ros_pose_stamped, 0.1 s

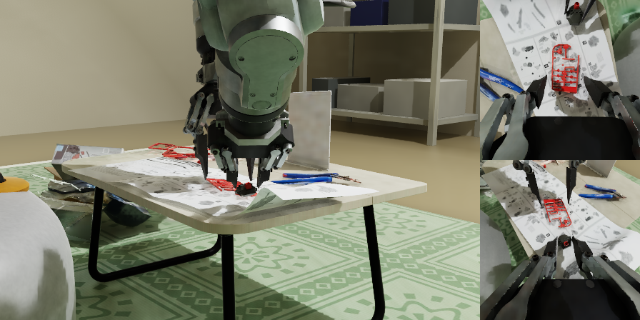R 360 -207 35, 39 63 -67, 85 -52 1, 25. L 395 -112 27, -12 -30 -95, -97 22 6, 63. Camera -53 -805 198, 55 82 -18, 83 -56 0
right_pose: {position: {x: 0.3602, y: -0.2066, z: 0.0351}, orientation: {x: -0.797, y: -0.448, z: -0.355, w: 0.196}}
right_gripper: {position: 0.0246}
left_pose: {position: {x: 0.3954, y: -0.1115, z: 0.0267}, orientation: {x: 0.619, y: -0.769, z: 0.077, w: 0.142}}
left_gripper: {position: 0.0631}

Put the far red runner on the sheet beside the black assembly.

right_pose: {position: {x: 0.3602, y: -0.2067, z: 0.0351}, orientation: {x: -0.797, y: -0.448, z: -0.355, w: 0.196}}
right_gripper: {position: 0.0000}
left_pose: {position: {x: 0.3968, y: -0.1100, z: 0.0272}, orientation: {x: 0.619, y: -0.769, z: 0.077, w: 0.141}}
left_gripper: {position: 0.0640}
